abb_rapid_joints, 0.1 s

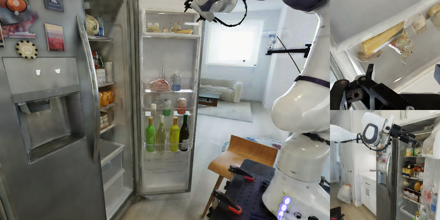R joints -40 -3 8 -95 -2 162 34, 630 -387 1564, 79 -49 -36, 61 61 51, 87. Camera 71 630 1334, 56 -78 -30, -81 -59 3
MoveAbsJ [-39.7,-2.7,8.4,-95.4,-2.4,162.3,33.5], vmax, fine, tool0;
g_MoveTo 87.5;

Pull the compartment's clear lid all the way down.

Stop;
